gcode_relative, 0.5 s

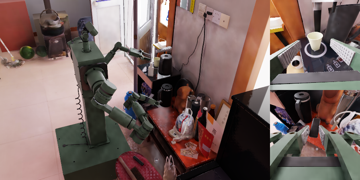R 484 -156 207, 68 36 -64, 47 -88 0, 29. L 679 397 320, 88 -33 -35, -36 -93 0, 84. Camera -251 -1517 1385, 31 77 -56, 93 -37 0

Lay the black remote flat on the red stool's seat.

T1 G91 G1 X5.2 Y-27.2 Z-19.0 A2.3 B2.5 C-8.7 S0.0
T2 G91 G1 X0.0 Y0.0 Z0.0 A0.0 B0.0 C0.0 S85.1
